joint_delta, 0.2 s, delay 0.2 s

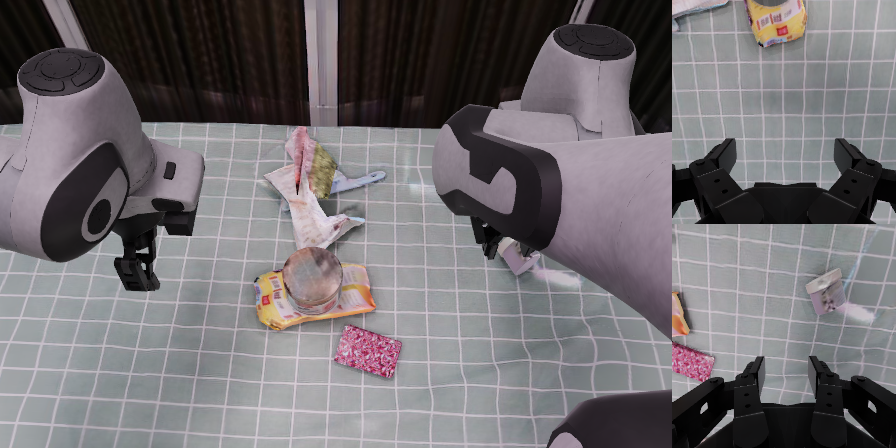R joints -6 3 3 -133 -1 131 -56, 488 -279 163, -9 0 -100, 16 -99 -1, 39. L joints -31 -7 21 -145 3 139 32, 443 174 170, 0 0 -100, -100 -1 0, 85. Camera 84 -80 887, 50 3 -86, 7 -100 0

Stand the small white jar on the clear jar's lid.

R523706496743395338434546 L500500500500500500500501
